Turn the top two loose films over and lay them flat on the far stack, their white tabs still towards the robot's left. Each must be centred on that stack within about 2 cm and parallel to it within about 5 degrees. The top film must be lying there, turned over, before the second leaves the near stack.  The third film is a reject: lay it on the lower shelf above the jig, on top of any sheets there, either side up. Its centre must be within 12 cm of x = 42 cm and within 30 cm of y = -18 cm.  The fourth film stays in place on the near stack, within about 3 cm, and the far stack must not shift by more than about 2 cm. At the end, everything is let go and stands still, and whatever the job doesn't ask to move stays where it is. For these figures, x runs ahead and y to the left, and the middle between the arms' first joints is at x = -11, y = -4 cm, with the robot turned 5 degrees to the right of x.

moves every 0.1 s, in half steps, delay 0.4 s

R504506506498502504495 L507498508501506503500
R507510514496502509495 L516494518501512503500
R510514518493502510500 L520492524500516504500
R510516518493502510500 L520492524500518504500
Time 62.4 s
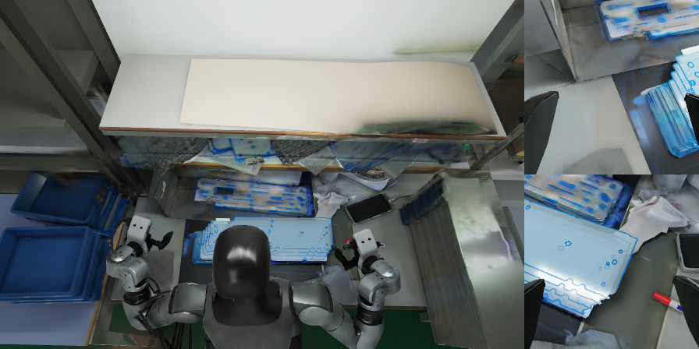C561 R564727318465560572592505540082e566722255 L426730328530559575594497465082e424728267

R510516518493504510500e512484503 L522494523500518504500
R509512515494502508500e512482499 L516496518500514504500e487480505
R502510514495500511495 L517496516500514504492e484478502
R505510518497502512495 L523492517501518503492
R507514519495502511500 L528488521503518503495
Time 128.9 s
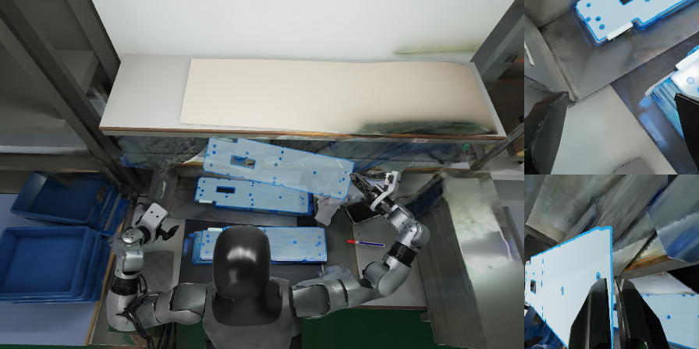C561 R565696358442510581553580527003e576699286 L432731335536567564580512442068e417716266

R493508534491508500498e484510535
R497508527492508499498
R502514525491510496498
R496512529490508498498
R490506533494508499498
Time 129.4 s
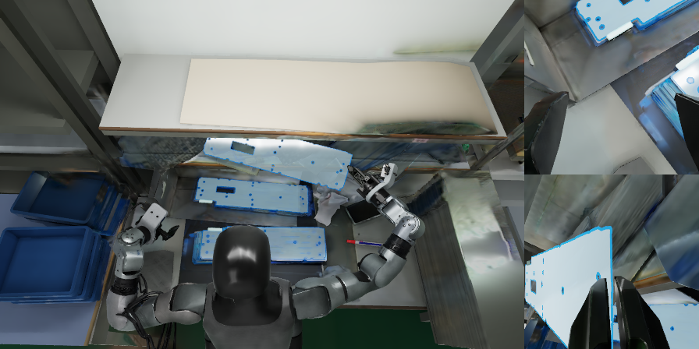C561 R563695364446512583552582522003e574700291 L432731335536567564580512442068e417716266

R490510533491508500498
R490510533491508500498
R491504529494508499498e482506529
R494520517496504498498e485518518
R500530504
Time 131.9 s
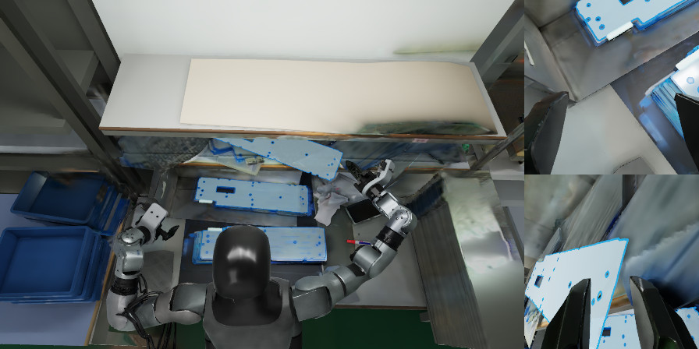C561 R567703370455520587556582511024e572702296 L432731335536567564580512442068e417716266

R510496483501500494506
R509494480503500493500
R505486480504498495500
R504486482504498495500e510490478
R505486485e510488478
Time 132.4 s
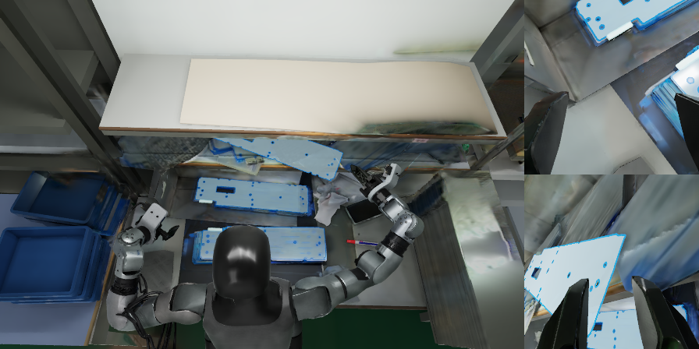C561 R570702366455520587561578514027e574701292 L432731335536567564580512442068e417716266

R503490488504500495500
R502492490
R505490489503500497500
R507488490503500497500
R505490489
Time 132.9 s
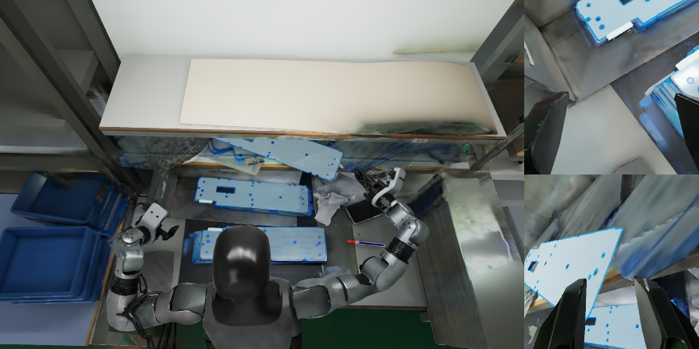C561 R571701362455521587564575515029e575700288 L432731335536567564580512442068e417716266

R505492489503500497500
R505492489
R505492489502500496500
R504492491
R504492491502500496500
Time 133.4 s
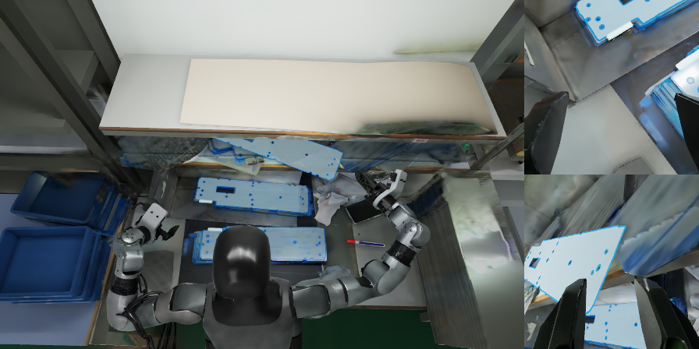C561 R572700360455520587565574516029e576700286 L432731335536567564580512442068e417716266

R507492490
R507492490502500496500
R507494490502500496500
R506498492
R507498494
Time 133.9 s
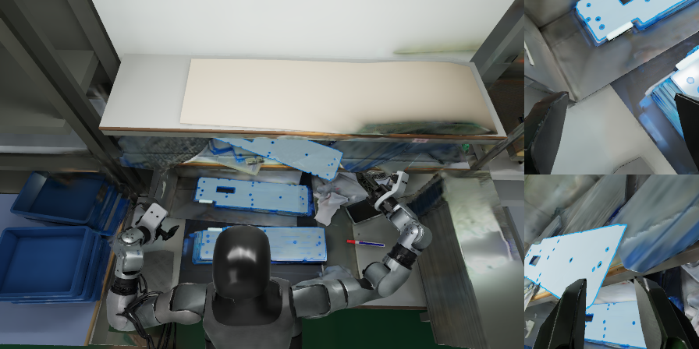C561 R572699359455520587567573518029e576700285 L432731335536567564580512442068e417716266

R506498496
R506500496
R506502496
R505502498
R504500500
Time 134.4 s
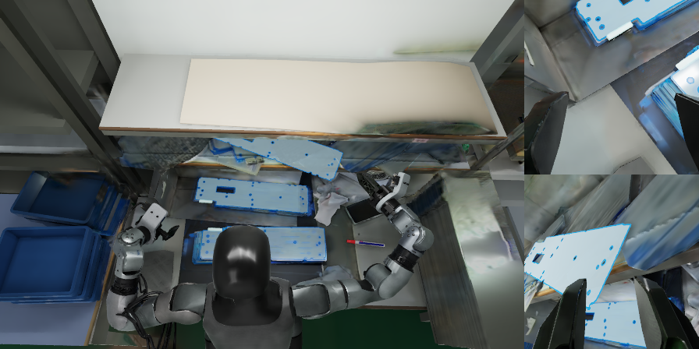C561 R572698357454519587567572519029e577699284 L432731335536567564580512442068e417716266

R504502500
hold
hold
hold
hold
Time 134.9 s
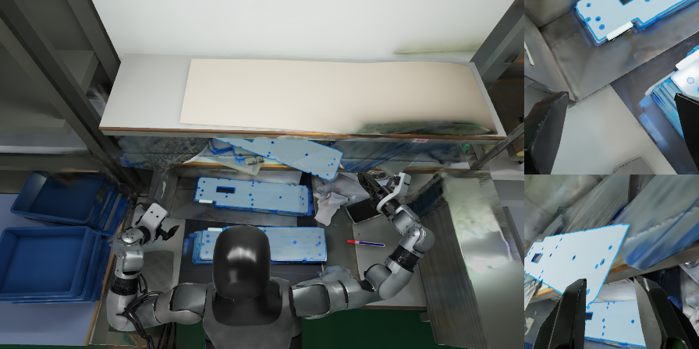C561 R573697357455520587568571519029e577699283 L432731335536567564580512442068e417716266

hold
hold
hold
hold
hold
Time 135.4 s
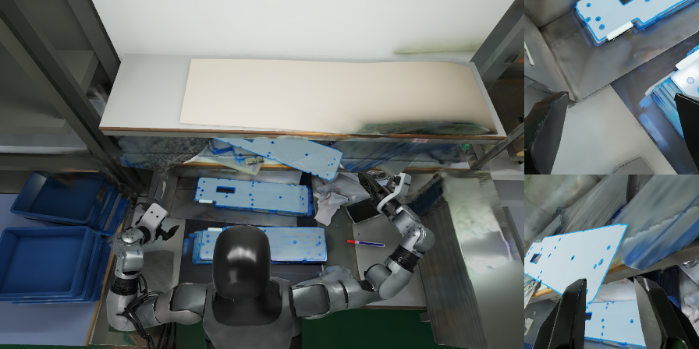C561 R573698357455520587568571518029e577699283 L432731335536567564580512442068e417716266

hold
hold
hold
hold
hold
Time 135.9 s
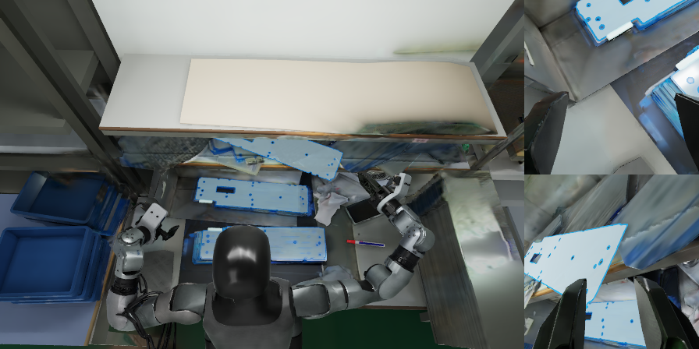C561 R573698357455520587568571518029e577699283 L432731335536567564580512442068e417716266

done
